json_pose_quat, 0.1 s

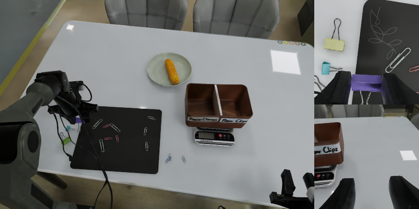R 191 -289 177, 95 0 -32, 1 -100 3, 36. L 307 366 59, 1 -2 -100, 18 -98 2, 31. Camera 4 35 733, 52 9 -85, 18 -98 0
{"right": {"position": [0.191, -0.289, 0.177], "rotation": [0.008, 0.812, 0.014, 0.583], "gripper": 0.036}, "left": {"position": [0.307, 0.366, 0.059], "rotation": [0.010, 0.996, 0.091, 0.005], "gripper": 0.031}}

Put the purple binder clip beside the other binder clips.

{"right": {"rotation": [0.008, 0.812, 0.015, 0.584]}, "left": {"position": [0.306, 0.437, 0.055], "rotation": [0.007, 0.991, 0.133, 0.006], "gripper": 0.021}}
